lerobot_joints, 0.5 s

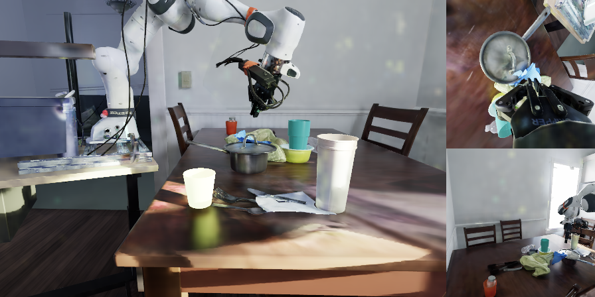R joints -32 42 -25 -79 27 91 -77, 431 -433 205, -10 44 -89, -25 86 45, 13. Camera -67 -1242 296, 41 88 -23, 91 -42 0
{"j1.pos": -32.3, "j2.pos": 41.8, "j3.pos": -24.8, "j4.pos": -79.3, "j5.pos": 27.1, "j6.pos": 90.9, "j7.pos": -76.7, "grip.pos": 15}

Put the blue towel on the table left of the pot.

{"j1.pos": -15.7, "j2.pos": 20.2, "j3.pos": -28.4, "j4.pos": -112.6, "j5.pos": 19.2, "j6.pos": 119.9, "j7.pos": -68.8, "grip.pos": 69}
